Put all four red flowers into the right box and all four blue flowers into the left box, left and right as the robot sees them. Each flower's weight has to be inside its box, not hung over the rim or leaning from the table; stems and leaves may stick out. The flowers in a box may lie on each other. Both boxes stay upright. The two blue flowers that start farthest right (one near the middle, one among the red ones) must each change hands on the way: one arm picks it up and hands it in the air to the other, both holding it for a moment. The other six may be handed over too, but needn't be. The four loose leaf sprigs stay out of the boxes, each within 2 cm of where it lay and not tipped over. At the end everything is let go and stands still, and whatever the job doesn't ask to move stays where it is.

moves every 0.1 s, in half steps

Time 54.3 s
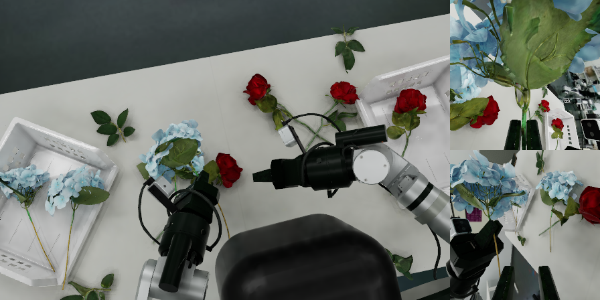C573 R523728305414551502550584519023e620687259 L489723302516543589557422527004e466706185

R578566557505550450500 L374516451479480519497
R548540531504528468500 L422510476487488511497e455492491
R543538532504528468500 L418508481486488513497e447492497
R534530527502524476500 L446504486491492510497
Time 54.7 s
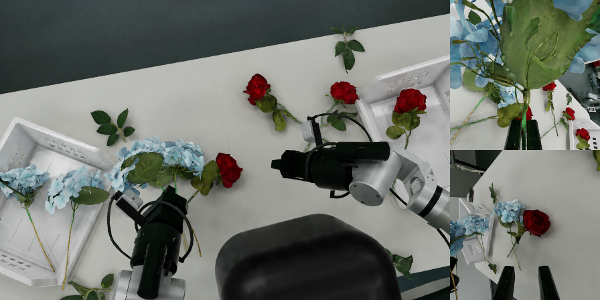C573 R535738314434571524574567504023e624683259 L471727295503555584561432542004e457704182

R542538536504530470500 L418508481488486514497
R564558556503548455500 L390518470479482517497e453488496
R568562563507554450500 L365520463476480521497e447486499
R567562563505554450500 L366518466476480523497
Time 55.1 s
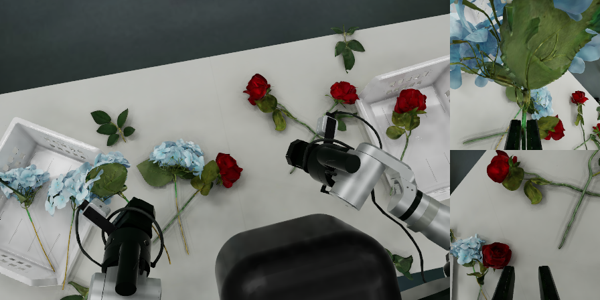C573 R549750325472586543589540477023e616690260 L450732288486567573562448559004e449702181

R562562557502552451500 L367520464476480523497
R559560559504552452500 L368520466476480521497
R546548545504540462500 L367522464476480521497
R531534531501528473500 L367520464476480523497
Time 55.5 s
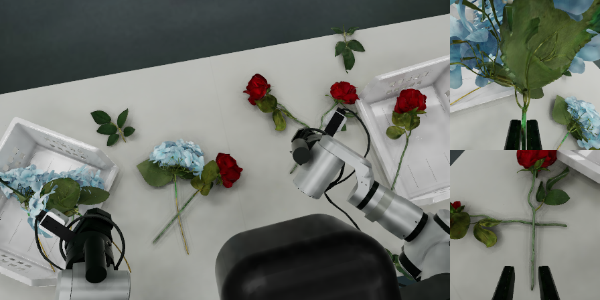C573 R561760335515587547585513448023e601697265 L423738280467576556558470576004e441699182

R518518517502514486500 L367522464474480522497
R503506505 L368520466476480521497
R500502500 L372532469478482521497e479498526
L377546471479482519497e484502531
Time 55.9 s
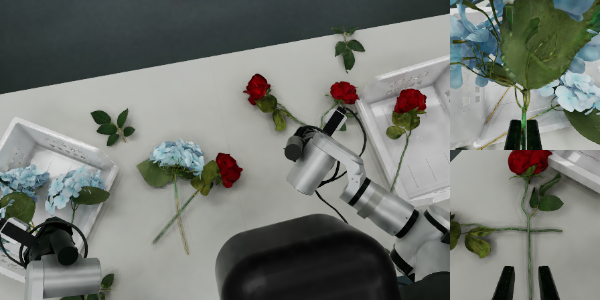C573 R562762336520586547583511445023e598698266 L397746272449578535550493586004e435697187

L411570485487486511497
L436582500492494506497
L466586506
L479580509
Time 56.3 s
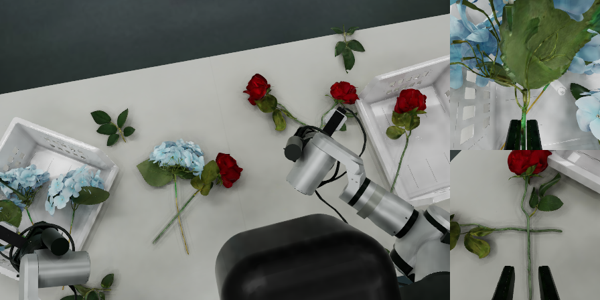C573 R562762336520586547583510445023e598698266 L385762271444578528546501589004e435699193

L494564509
L499550506
L500524506502500500519
L501506504502498500519
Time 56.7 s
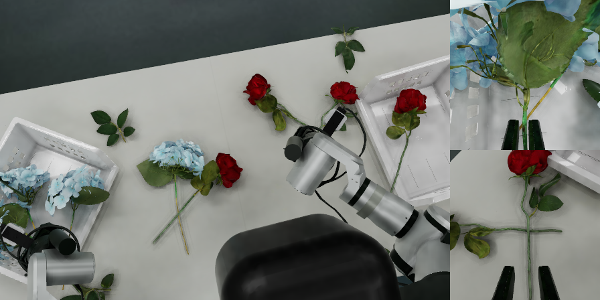C573 R562762336520586547583510445023e598698266 L385771271444578528546501589014e437701196

L499496506502500500513
L499496506
L497496505
L499496506
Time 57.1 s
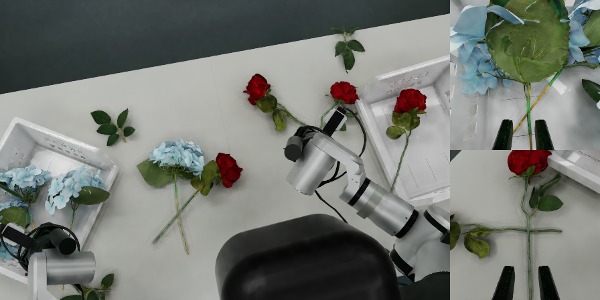C573 R562762336520586547583510445023e598698266 L385771272444578528546501589021e437701196

L499496504
L499496504
L499496504
L499496504
L499496504
L499496504
L497498503
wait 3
L517474492
L534450482
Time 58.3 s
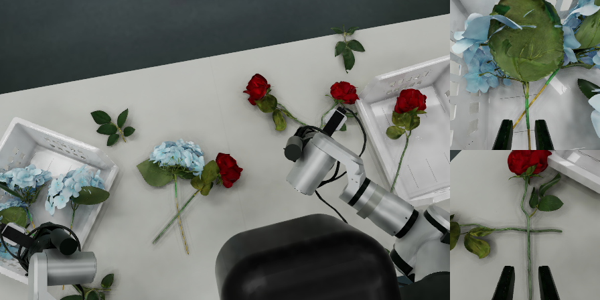C573 R562762336520586547583510445023e598698266 L387767271444578528546501589021e437700194

L547418477
L556396473
L584422501500532500500
L609460524496562499500
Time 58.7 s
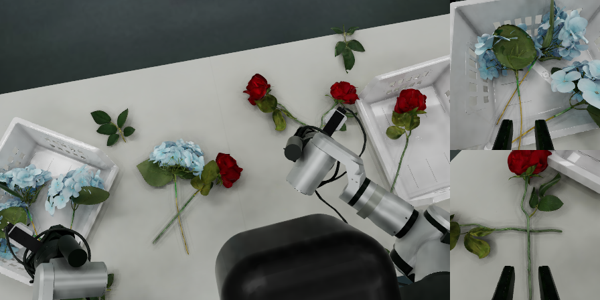C573 R562762336520586547583510445023e598698266 L401751270449578536559501581021e436697185

L624496532492574498500
L622510538492576498500
L622518538490576498500
L622518540492578498500
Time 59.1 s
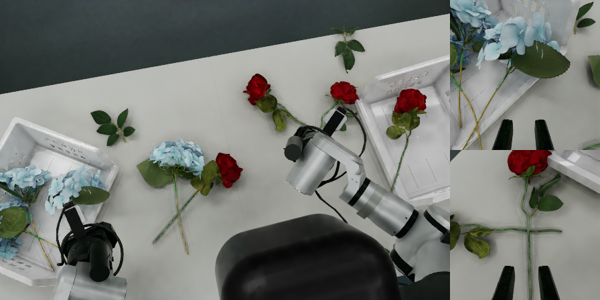C573 R562762336520586547583510445023e598698266 L427753278476581553593504537021e430692184

L621514543494578499500
L618516541492576500500e464492559
L620516541492576500500e468496575
L619514543492576498500
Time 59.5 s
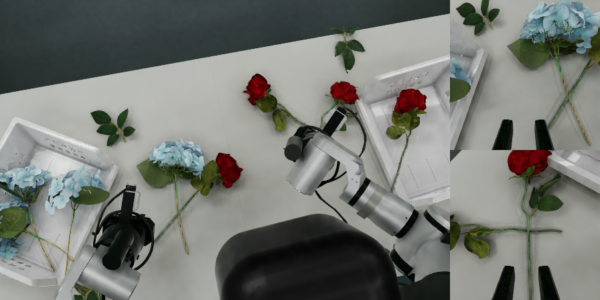C573 R562762336520586547583510445023e598698266 L452757286508585553598503480021e422690196

L613514541492576498500
L609512542494572499500
L585510532496556499500
L566506525498542500500
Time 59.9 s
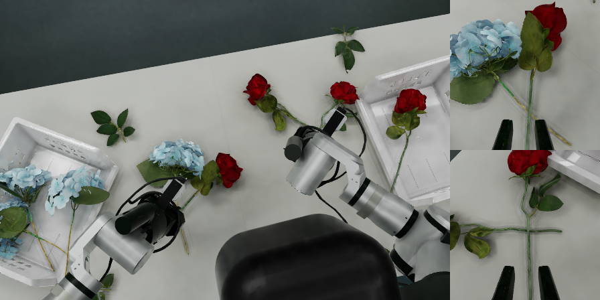C573 R562762336520586547583510445023e598698266 L472759293531586540578501438021e420689215

L534504513498520500500
L513500507
hold
L502502499
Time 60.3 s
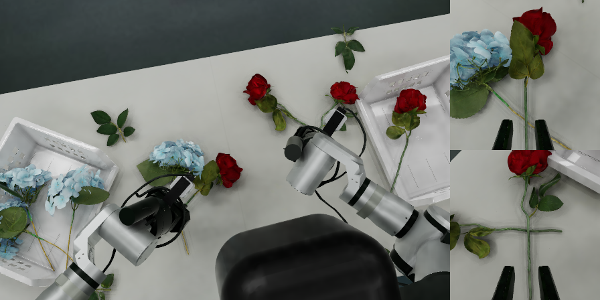C573 R562762336520586547583510445023e597698266 L474759294533586538575500434021e421689219

L503502497
L503502497
L503502497
L502502499
L502500499
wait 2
R506522510 L509524506
R510544519 L513546514
R517562523 L518566517
R516572527 L521574522
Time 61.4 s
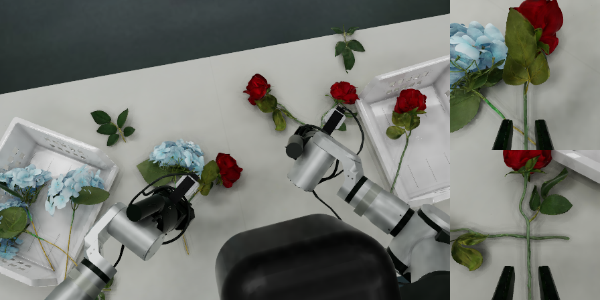C573 R564771341519586547583511445023e595698267 L477769297533586538575500434021e426693222

R515564522 L520566520
R510550519 L514552516
R508540518498500500493 L513542516500498500495
R506536516498500500493 L513538514500498500495
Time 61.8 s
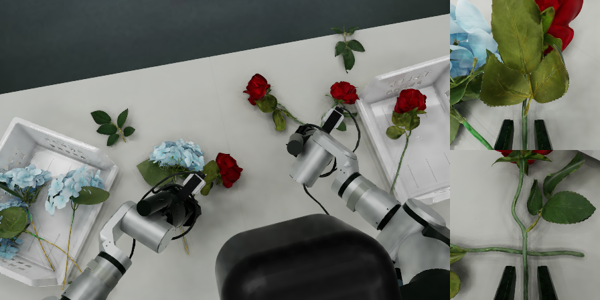C573 R566782345520586547583511445019e589699270 L480780300533586538576500434018e433697226

R504520509500500500479 L509520506500500502480
R501506502500500500482 L502506500498500500483
R500500500500500500495 L500500500500500500495
R500498500500500500495
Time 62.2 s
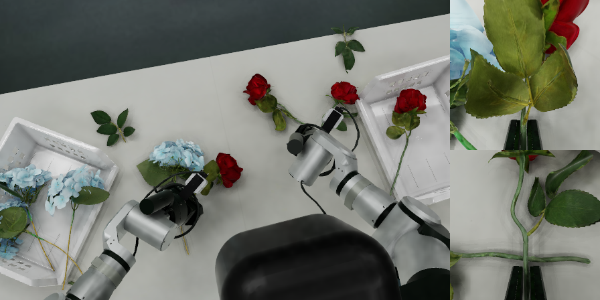C573 R567784346520586547583511445005e587699271 L481781301533587538575501434005e435697227

R500498500500500500495
hold
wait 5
R489484493 L500478500
R476468488 L500454500
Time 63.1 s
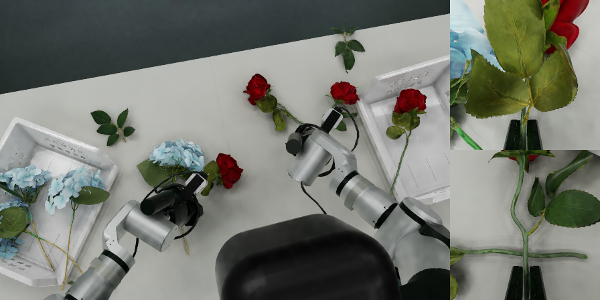C573 R565781345520586546583510445005e588698270 L481779300532587538575500434005e433697226

R479436493 L501430504
R492412498 L499420504
R499398504 L499406506
R498398501 L499398506
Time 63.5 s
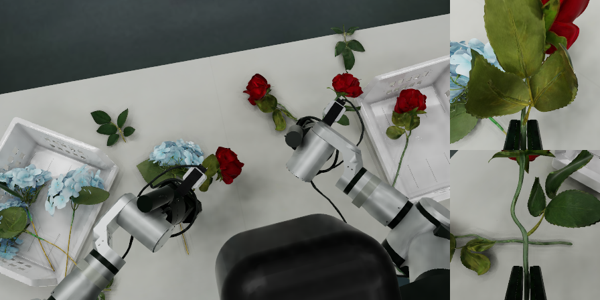C573 R563764343520586546583510445005e594697270 L481762300532587537576500435005e427693225

R497418503 L500414506
R499440504 L500436506
R500468502 L499468504
R499488504 L500486506
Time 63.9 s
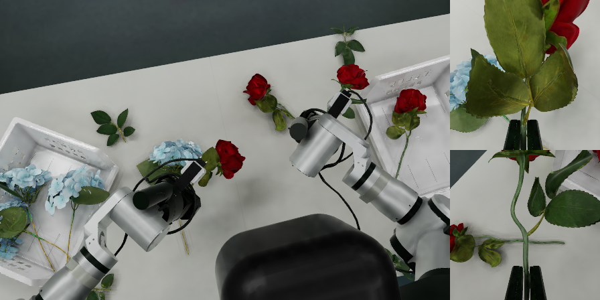C573 R563754344520586547583511445005e598695271 L481752301532587538575501434005e424690226

R498498501
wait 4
R523488498498498500495
R547476494
R587464489496500501495
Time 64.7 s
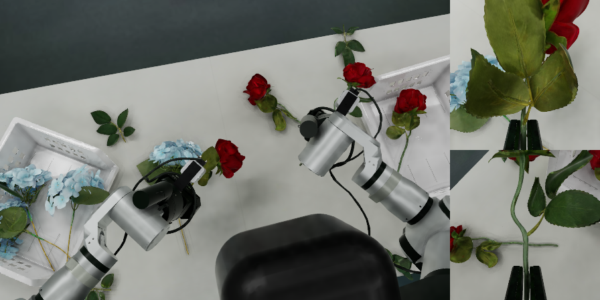C573 R569750343518587545584510446005e604692270 L481752301532587538575501434005e424690226

R607460484493498502495
R628468485495498503495
R628480483495496503495
R635492479494498500495
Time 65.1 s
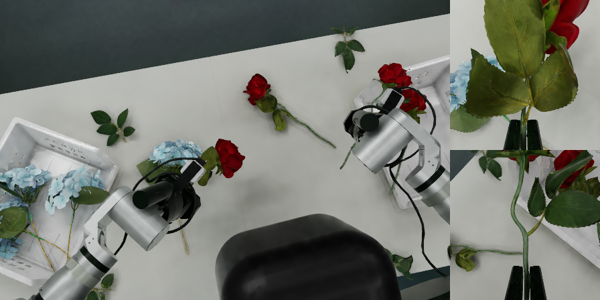C573 R592745340514590542585511449005e621683263 L481752301532587538575501434005e424690226

R635496481494498500495
R635502479492498500495
R637504480492498500495
R617534487494500500495e520484472
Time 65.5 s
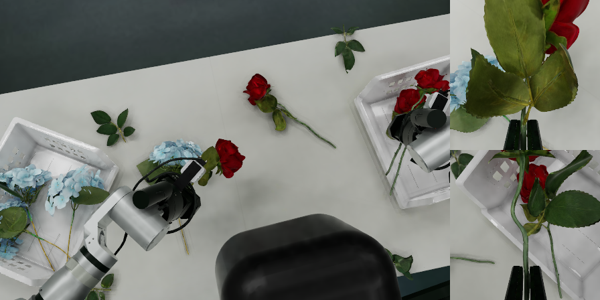C573 R618746336511592538587509451005e632674256 L481752301532587538575501434005e424690226

R596560496496502501495e497512487
R553588501
R528600511
R505592514
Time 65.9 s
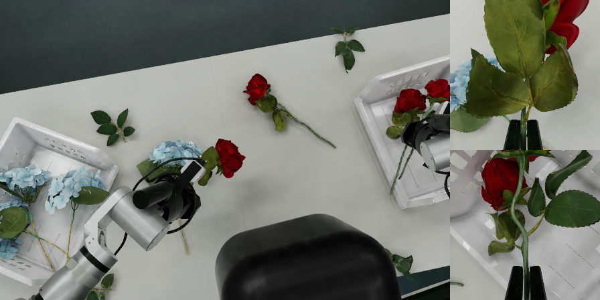C573 R629763337511593536586509451005e628680256 L481752301532587538575501434005e424690226

R503576511
R502558509
R497548503
R496528501500500500517
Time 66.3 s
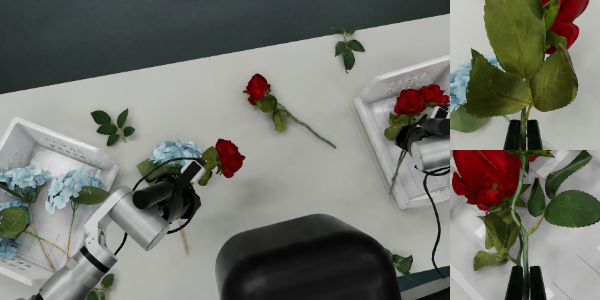C573 R629773339511592536586509450007e622685260 L481752301532587538575501434005e424690226

R497512497498500500517
R497506495498500500513
R495506495
R495506495
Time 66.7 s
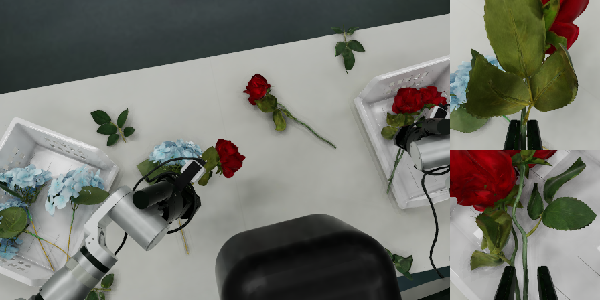C573 R629773340512592536586508450021e621685261 L481752301532587538575501434005e424690226

R495506495
R495508495
R495508495
R495506495
R495506495
R495506495
R495506495
R496506493
R496506493
R498508493
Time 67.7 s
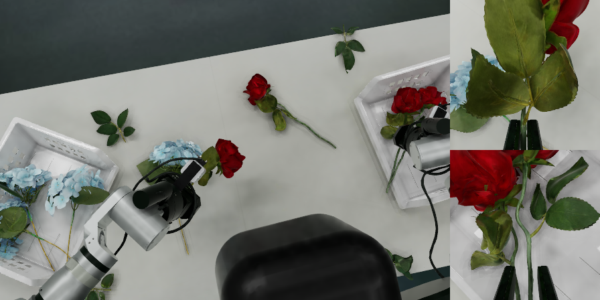C573 R629773340512592536586509450021e621685261 L481752301532587538575501434005e424690226

R498508493
R498508493
R498508493
R498508493
R498506493
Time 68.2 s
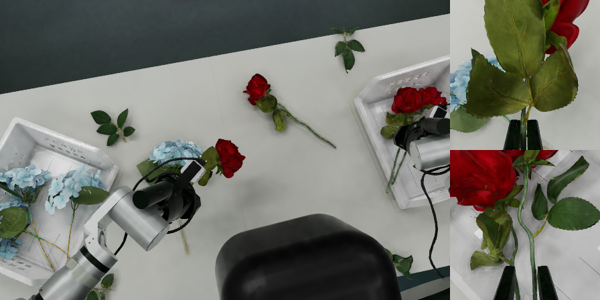C573 R629773340512592536586509450021e622685260 L481752301532587538575501434005e424690226

R495478486 L514490503493494486496
R493450478 L529478507489490472496
R492414473500498502500 L541464519482482458496
R490386475501496502500 L552458524477478446496
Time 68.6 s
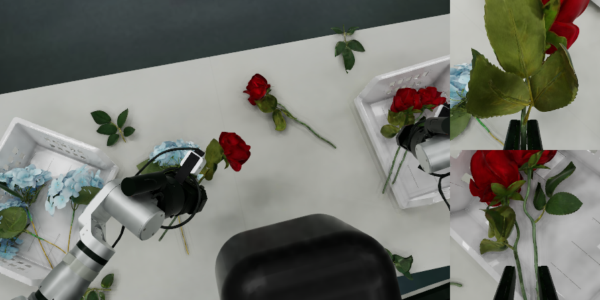C573 R626761336510593536586510450021e628680254 L489746302550580532578474443005e425690228

R451396467507490512500 L557452529478476443496
R417422454511486523500 L557452527476476442496
R393452442511484530500 L560450526474476440496
R388466444513484530500 L560452526474476440496
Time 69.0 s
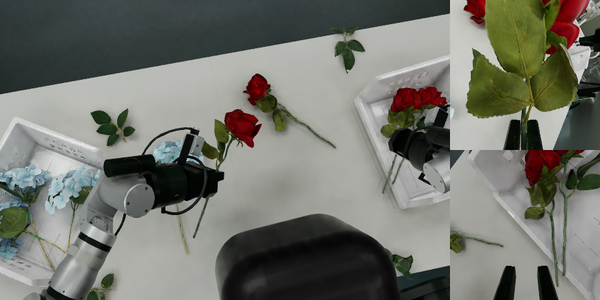C573 R608745328490590543587528461021e636673243 L502735308576558530565433465005e432694230

R381472442512484534500 L558456523476476442496
R381470442511484536500 L554458522477476446496
R381470442514482535500e487524437 L541468517480482458496
R381470442514482535500e480530439 L530478514485486469496
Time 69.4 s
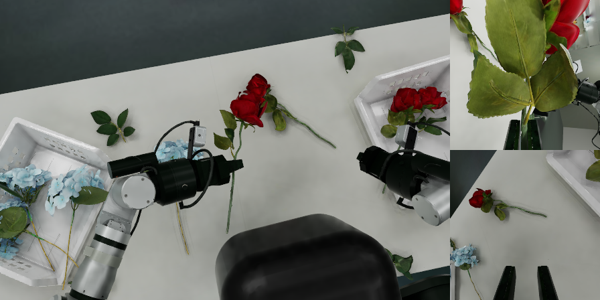C573 R583739317463579548582553476021e635676231 L512726311588534534541410484005e440699229

R380470444511484536500 L513492507491492485496
R380470444512484534500
R378470444512484534500 L496502499
R379468442511484536500 L498502500
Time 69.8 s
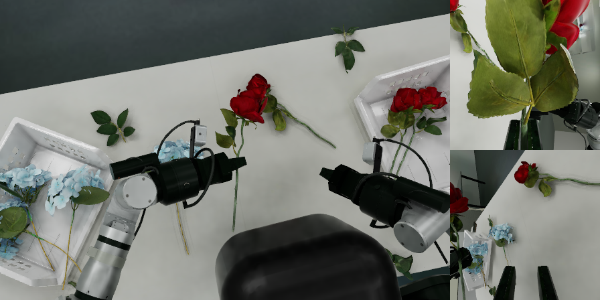C573 R558732306439562549568573492021e630681223 L513726312588531535537408487005e441700229

R380468444511484536500
R378468444511482536500 L498504500
R380468446512482534500e466536487 L498504500
R385468448512484532500e464538495
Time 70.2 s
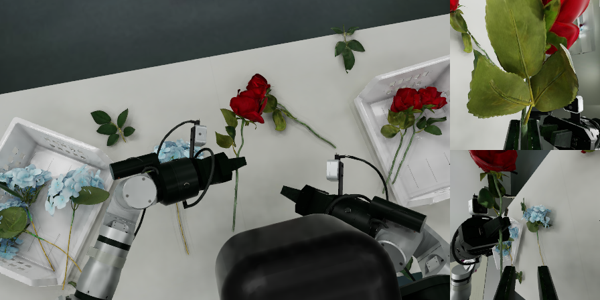C573 R533726295420541545549587507021e626687220 L513726312588531535537408487005e441700229

R409474460508490527500
R433484470505492520500
R466492487503496511500
R489500495
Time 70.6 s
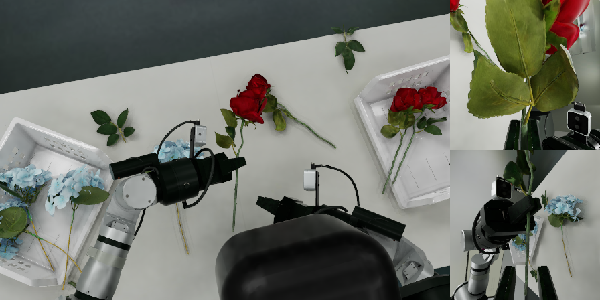C573 R522722290414529542537592513021e621691221 L513726312588531535538408487005e441700229

hold
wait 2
R476510512498504500500
R450518526496510501500
R438514532495512505500
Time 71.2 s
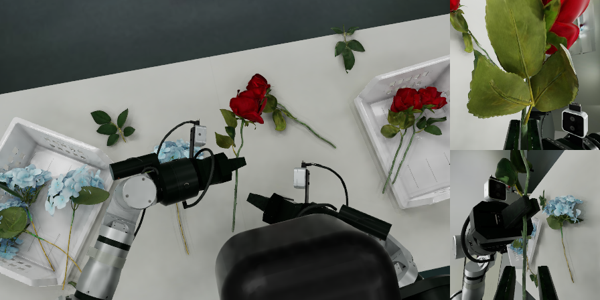C573 R516725293416530545538592510021e613697219 L513726312588531535538408487005e441700229

R442514533497510503500
R449514528
R455512523
R474506512500500502478
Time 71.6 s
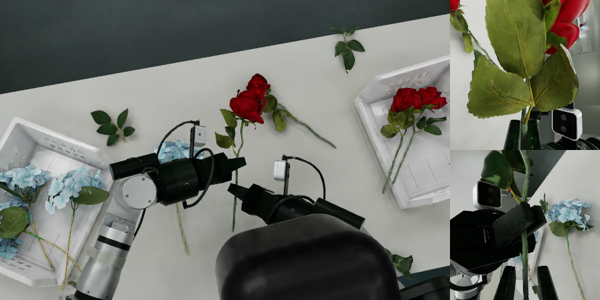C573 R507728298417530547538592508015e601704220 L513726312588531535538408487005e441700229

R491500504500500502478
R500500500500500502491
hold
hold
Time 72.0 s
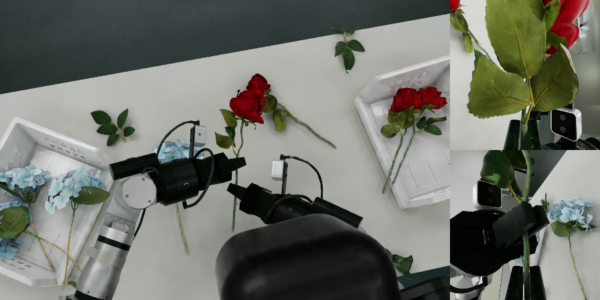C573 R506728298417529547537593508005e600704221 L513726312588531535538408487005e441700229

hold
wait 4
L500500500500500500520
L500500500500500500520
L500500500500500500514
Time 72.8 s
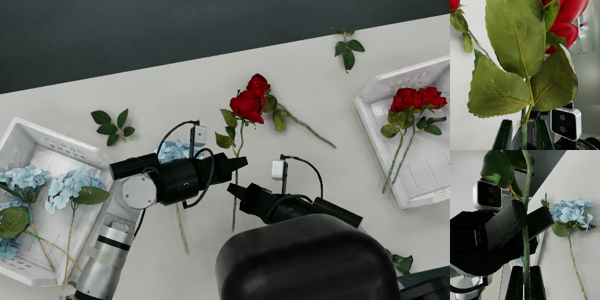C573 R506728298417529547537593508005e600704221 L513726312588531535538408487023e441700229

hold
hold
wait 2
L475490492
L451482481
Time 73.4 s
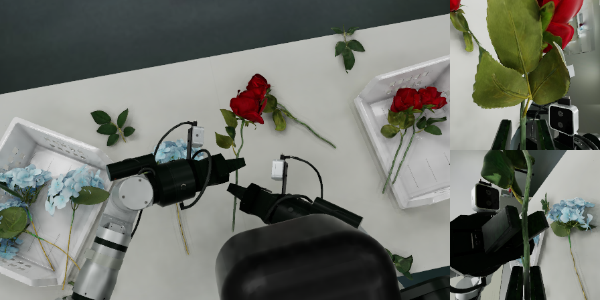C573 R506728298417529547537593508005e601704220 L510725311588531535537408487024e439699227

R526492488499500498496 L417486468502496509500
R554484475 L402494456502494517500
R595498493487512486496 L412536457502486542500
R622514517474524473496 L432570460503478563500
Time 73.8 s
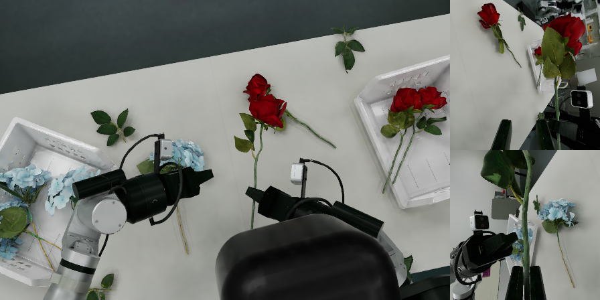C573 R520728297422539549544590499005e606700216 L492729304575550543558419491024e428695216

R633518538469532467496 L452582455503480567500
R631520546469534467496 L461578457503484561500e490494460
R577510530484520481496 L482548473503490536500e502504476
R574508533484520481496 L478552472502488540500
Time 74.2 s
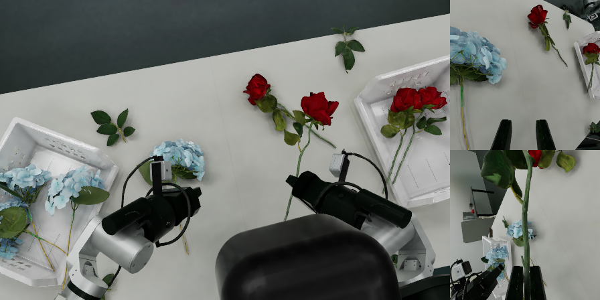C573 R542732303442562552557577472005e606700214 L483743297545572552586449498024e426695208

R605520541470528472496 L460574469504480559500
R629520554468532465496 L467580461503478561500
R628520556470530465496 L469578461502480558500
R629520554470530465496 L479562468499484543500
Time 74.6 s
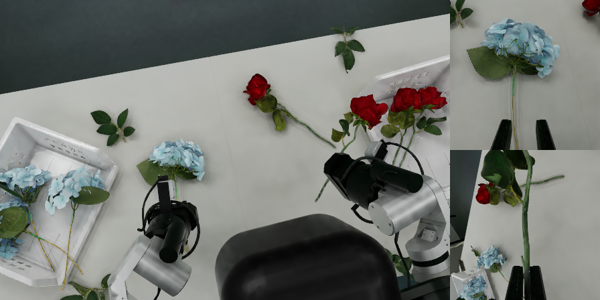C573 R567738312470585543563552442005e610700228 L474758291502581558599490511024e438702201

R629520554468532465496 L486548474500488531500
R629520554468532465496 L495524486500494516500
R626520555468532465496 L504510493
R623530552469530467496
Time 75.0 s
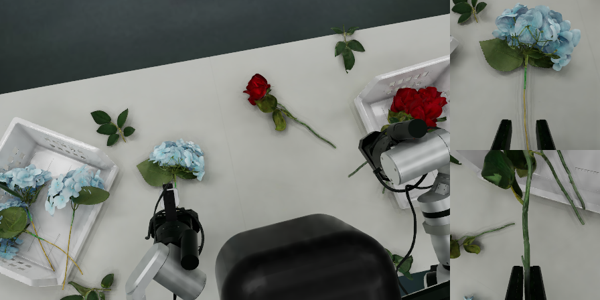C573 R594743322502597524555519419005e614697248 L472762289491581558599500515024e444705200

R620542549471528468496
R590566535479520478496
R563584529486512488496e492484546
R535590515493504494496e489496528
